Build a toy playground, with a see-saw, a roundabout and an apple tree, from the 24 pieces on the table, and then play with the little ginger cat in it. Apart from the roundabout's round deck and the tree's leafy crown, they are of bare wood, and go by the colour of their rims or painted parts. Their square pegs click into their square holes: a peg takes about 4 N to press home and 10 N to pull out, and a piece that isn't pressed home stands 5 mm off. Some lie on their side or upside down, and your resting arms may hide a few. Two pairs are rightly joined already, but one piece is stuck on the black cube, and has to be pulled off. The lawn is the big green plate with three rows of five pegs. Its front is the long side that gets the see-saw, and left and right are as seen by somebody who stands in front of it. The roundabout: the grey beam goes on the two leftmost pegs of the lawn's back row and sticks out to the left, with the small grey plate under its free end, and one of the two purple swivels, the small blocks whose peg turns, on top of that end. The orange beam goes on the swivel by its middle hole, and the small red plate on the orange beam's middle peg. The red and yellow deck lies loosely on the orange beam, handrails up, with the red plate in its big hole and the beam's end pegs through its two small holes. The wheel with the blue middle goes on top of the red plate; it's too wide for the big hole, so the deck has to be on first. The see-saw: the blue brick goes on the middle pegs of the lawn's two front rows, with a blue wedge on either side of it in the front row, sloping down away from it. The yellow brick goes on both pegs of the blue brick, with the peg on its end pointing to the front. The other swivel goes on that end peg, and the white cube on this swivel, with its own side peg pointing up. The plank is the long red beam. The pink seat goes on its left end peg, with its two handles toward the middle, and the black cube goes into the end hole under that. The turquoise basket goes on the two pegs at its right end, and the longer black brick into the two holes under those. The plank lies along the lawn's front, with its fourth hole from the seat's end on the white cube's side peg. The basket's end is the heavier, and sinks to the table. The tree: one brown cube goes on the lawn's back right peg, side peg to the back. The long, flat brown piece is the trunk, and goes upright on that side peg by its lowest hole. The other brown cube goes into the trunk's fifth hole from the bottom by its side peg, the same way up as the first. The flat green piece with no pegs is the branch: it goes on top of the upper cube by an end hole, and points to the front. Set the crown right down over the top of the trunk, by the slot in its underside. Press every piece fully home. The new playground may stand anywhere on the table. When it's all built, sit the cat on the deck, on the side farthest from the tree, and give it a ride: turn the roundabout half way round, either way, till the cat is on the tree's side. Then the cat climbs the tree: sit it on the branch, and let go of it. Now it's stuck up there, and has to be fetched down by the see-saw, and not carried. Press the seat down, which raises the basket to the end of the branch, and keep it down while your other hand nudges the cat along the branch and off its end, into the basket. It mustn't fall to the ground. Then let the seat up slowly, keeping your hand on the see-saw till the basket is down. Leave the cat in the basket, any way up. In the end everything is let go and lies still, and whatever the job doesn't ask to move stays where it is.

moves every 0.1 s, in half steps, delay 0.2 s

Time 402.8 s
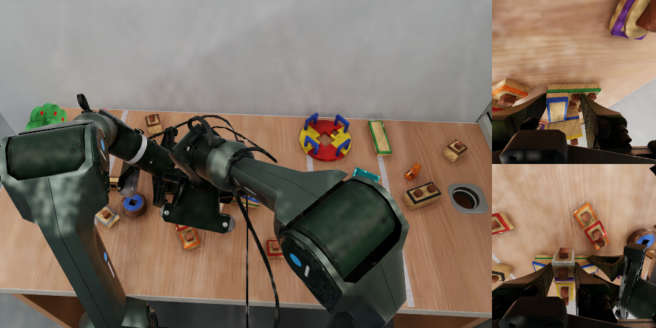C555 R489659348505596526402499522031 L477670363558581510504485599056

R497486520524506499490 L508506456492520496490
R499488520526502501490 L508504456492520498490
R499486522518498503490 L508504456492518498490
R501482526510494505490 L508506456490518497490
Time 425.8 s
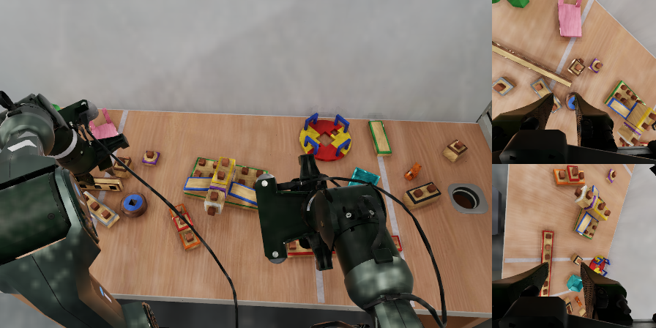C555 R528642330492588546485453587052 L434655355509597522587481545035

L480516471474458501500
L481516473474460503500
L487512481480472503500
L487512481482476503500
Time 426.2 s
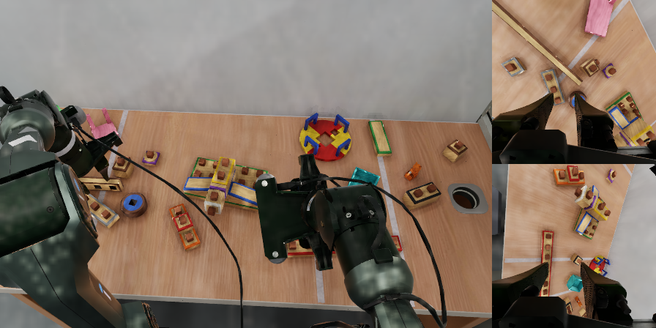C555 R528642330492588546485453587052 L431657352505599513574488566035

L487514483484478503500
L487516483484478505500
L489518485486482505500
L489518487488486505500
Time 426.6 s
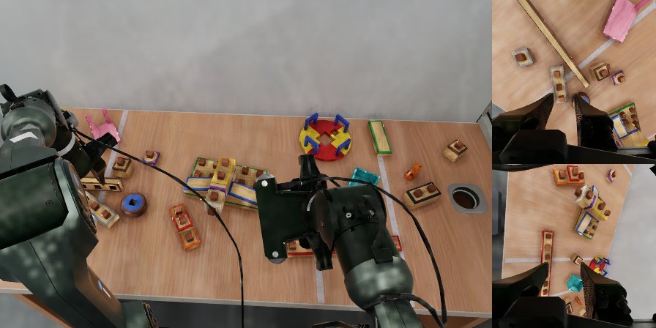C555 R528642330492588546485453587052 L429658350502600507564494576035

L491520488488488503500
L493518488490492503500
L497516490492496500500
L498512492492500500500
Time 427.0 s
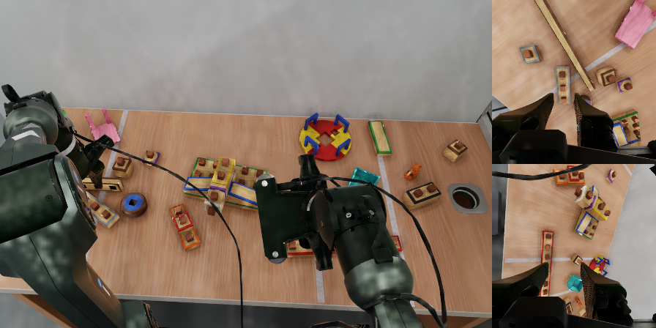C555 R528642330492588546485453587052 L428660349500600503558497581035

L498510492492500500500
L498510492494500500500
L498508492
L500506494
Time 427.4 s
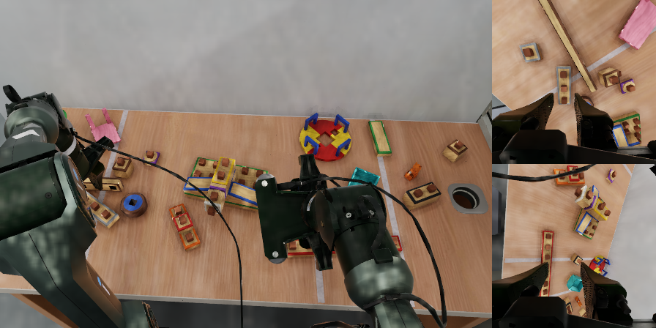C555 R528642330492588546485453587052 L428660348500600502558498582035

L500504494
L500504496
hold
hold
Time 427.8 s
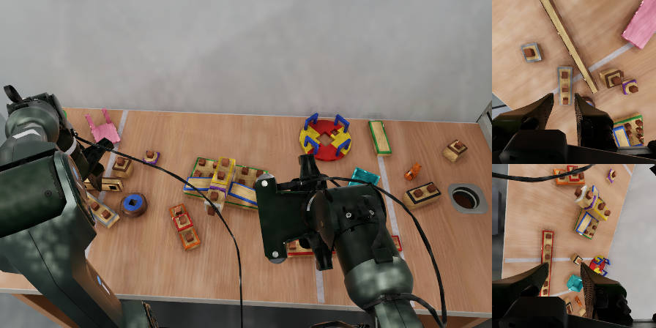C555 R528642330492588546485453587052 L428661348500600501558499582035

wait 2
L500516500
L502528498
L502530498498500498500
L498528504
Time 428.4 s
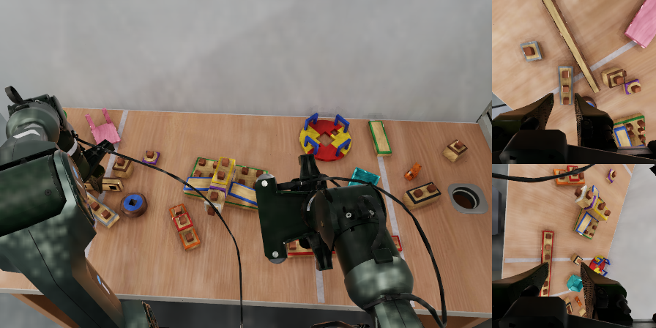C555 R528642330492588546485453587052 L428663347501600499558500582035

L496524506
L496522506
L496520506
L496514506
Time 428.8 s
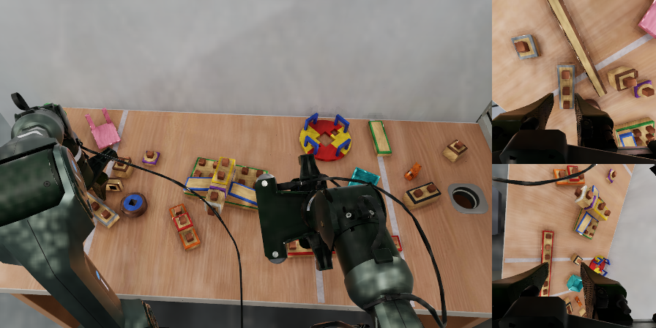C555 R528642330492588546485453587052 L429667346501600498558501582035

L498514506
L498514506
L498514506
L498510506
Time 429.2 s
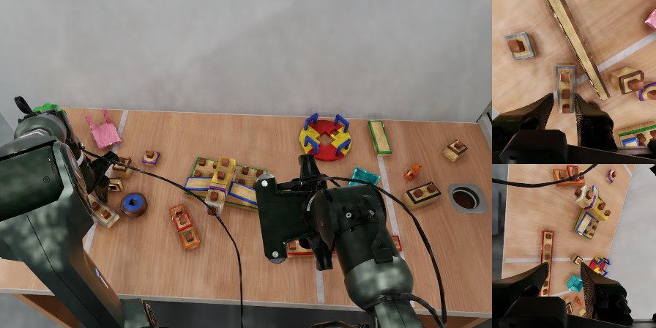C555 R528642330492588546485453587052 L429670346501600498558501582035

L498504506
L498502506504500502465
L498500506504500502465
L498502504502500500480
